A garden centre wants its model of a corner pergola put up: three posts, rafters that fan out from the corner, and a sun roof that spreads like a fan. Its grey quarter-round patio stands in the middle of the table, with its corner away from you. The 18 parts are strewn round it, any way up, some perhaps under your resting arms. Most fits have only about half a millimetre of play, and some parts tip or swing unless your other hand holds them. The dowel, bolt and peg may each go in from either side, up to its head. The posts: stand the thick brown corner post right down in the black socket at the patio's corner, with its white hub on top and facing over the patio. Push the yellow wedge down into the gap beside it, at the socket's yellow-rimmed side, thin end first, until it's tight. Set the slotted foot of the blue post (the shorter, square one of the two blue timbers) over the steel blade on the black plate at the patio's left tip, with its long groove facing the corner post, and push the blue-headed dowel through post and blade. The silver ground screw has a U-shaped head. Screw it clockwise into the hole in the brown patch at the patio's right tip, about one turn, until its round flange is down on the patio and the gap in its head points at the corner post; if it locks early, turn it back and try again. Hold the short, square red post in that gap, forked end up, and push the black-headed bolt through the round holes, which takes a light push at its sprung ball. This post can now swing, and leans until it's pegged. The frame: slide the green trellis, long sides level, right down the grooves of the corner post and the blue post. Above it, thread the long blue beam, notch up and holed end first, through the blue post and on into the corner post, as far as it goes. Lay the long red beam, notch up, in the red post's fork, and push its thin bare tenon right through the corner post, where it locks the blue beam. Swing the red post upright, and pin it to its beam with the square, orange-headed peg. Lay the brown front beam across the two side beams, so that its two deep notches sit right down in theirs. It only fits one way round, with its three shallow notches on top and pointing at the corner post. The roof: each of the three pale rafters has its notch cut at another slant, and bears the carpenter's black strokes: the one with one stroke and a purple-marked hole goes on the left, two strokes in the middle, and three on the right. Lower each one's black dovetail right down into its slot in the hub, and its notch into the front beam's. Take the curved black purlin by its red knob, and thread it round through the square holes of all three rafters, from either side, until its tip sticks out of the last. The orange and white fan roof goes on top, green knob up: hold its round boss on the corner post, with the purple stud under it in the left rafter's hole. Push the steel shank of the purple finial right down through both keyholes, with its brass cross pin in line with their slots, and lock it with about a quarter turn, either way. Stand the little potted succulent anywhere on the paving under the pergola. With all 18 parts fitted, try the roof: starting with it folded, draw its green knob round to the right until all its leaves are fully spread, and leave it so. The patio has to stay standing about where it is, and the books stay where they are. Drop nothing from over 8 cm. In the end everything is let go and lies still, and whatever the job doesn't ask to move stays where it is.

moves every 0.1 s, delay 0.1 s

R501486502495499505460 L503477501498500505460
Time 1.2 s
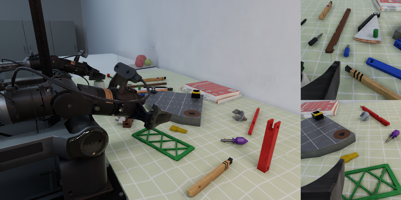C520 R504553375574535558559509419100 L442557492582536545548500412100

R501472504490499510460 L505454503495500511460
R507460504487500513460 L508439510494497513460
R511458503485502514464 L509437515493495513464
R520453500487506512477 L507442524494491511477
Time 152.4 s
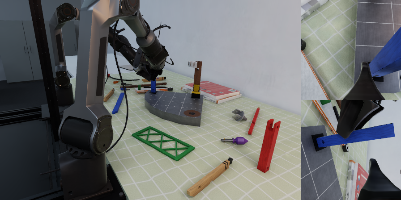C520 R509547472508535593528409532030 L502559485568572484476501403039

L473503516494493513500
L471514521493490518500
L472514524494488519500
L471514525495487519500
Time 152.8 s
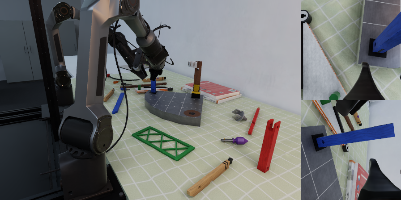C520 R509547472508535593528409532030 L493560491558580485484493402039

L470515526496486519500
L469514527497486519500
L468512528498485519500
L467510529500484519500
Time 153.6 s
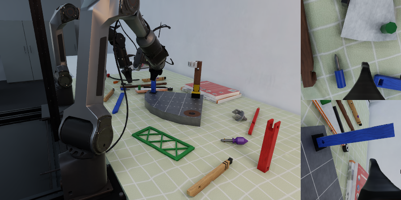C520 R509547472508535593528409532030 L474570508524597495521490403039

L485499514501492508500
L487498512502493506500
L489498511502494505500
L489498512502494505500
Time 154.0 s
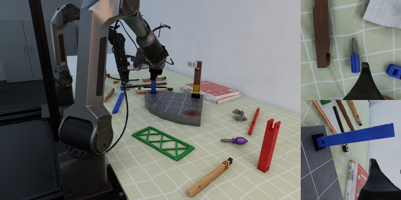C520 R509547472508535593528409532030 L469571512516599498531493405039

L489498511502495505500
L491497510502495505500
L492497509502495505500
L492497509501495504500
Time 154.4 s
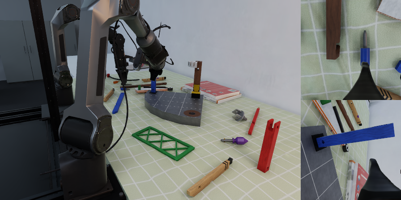C520 R509547472508535593528409532030 L466572515511599501536496407039

L491497509501496504500
L494496507501497503500
L496496506501498502500
L498496504
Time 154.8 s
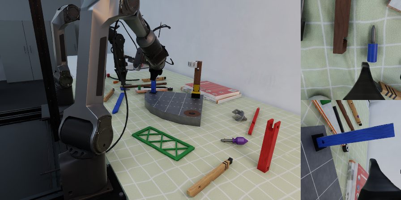C520 R509547472508535593528409532030 L464572516508600501539498408039

L499496504
L499496504
L499496504
L499496504
L499496503
L499496503
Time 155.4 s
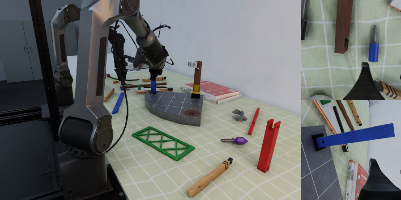C520 R509547472508535593528409532030 L464572517507600501540498408039

L500497502
L500498501
hold
hold
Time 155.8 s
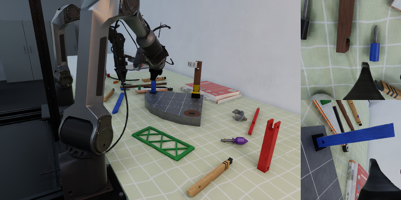C520 R509547472508535593528409532030 L464572517507600502540499408039

L501509501501499500488
L501517501500498499488
L501521500500498499494
L502521500
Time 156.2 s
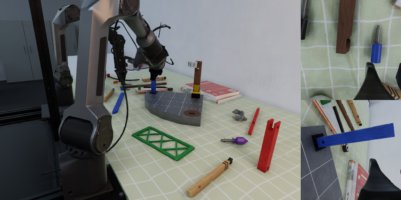C520 R509547472508535593528409532030 L464573517506600501541499409029

L502518500
L502514500
L502512500
L502509499
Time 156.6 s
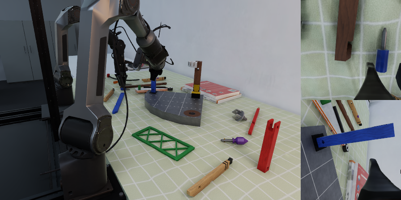C520 R509547472508535593528409532030 L464580518506600502541499409028

L502509499
L502509499
L502510498
L502508498
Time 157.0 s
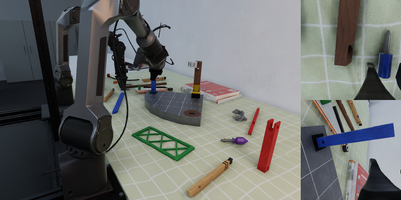C520 R509547472508535593528409532030 L464582518506600502541499409028

L502506498
L501503498
L501502498
L501502498
